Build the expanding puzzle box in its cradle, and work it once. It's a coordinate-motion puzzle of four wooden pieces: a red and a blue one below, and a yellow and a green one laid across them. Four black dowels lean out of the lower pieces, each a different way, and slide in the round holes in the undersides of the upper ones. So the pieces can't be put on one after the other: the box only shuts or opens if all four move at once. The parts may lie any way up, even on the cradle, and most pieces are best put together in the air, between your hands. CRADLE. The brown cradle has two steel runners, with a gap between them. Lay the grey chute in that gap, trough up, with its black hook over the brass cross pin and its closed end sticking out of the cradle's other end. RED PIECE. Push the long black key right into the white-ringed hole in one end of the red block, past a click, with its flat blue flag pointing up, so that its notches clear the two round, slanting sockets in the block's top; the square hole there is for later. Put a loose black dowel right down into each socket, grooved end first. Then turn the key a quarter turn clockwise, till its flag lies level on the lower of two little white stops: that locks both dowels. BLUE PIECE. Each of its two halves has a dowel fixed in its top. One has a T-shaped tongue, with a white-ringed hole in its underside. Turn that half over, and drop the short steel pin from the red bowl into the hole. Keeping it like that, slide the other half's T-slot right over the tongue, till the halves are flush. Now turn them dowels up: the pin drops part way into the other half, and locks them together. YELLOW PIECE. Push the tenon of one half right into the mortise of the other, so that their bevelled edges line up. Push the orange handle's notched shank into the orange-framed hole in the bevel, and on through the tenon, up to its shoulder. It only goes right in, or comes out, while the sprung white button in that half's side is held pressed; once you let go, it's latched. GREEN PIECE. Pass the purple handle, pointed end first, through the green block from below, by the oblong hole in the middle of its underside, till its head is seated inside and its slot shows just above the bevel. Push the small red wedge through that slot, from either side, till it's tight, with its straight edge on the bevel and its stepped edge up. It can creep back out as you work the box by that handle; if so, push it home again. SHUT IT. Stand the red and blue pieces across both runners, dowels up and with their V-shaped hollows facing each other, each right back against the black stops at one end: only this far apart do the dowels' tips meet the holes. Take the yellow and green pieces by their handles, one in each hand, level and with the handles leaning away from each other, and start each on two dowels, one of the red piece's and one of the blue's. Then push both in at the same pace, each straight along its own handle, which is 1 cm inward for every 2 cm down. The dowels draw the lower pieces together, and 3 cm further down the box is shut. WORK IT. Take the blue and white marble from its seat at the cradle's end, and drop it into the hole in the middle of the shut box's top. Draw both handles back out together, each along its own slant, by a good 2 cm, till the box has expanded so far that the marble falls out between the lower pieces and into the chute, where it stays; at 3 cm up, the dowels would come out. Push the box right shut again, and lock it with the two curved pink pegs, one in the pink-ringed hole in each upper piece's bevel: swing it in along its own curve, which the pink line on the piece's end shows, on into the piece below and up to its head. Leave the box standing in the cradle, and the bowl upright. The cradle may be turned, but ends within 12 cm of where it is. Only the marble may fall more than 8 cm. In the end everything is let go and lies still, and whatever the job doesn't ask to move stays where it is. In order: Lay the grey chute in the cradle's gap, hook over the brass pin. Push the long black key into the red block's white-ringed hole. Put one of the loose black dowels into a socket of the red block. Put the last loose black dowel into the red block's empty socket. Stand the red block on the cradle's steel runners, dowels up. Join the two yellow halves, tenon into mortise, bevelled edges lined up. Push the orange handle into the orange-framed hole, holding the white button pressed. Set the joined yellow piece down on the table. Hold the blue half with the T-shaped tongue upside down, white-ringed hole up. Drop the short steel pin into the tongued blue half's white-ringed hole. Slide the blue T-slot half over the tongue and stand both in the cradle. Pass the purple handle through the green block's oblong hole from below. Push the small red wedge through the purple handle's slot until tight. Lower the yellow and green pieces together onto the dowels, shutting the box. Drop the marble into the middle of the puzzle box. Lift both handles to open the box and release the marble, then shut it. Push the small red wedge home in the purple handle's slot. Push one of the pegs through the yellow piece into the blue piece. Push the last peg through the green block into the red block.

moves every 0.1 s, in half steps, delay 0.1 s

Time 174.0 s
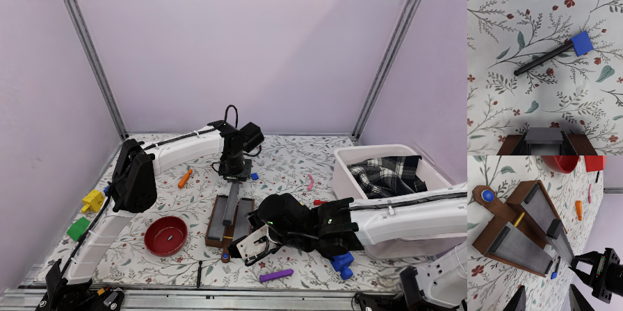C540 R508632333449565557455424547042 L501643383509594532599496485029

L503522496
L504522495
L504522495
L504522495
L504522495
L504522495
L503522496
L503518496
L503516496
L503516496
